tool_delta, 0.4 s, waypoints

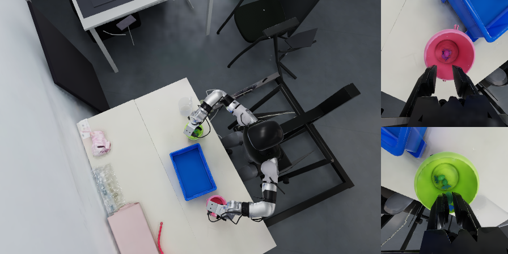R 24 1328 410, -3 100 -7, -85 1 53, 16. L 155 1308 -64, -16 98 7, 39 0 92, 29. Camera 1427, 0 95 30, 100 0 0

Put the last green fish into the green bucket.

R503498549500502500495 L508476494502549504501
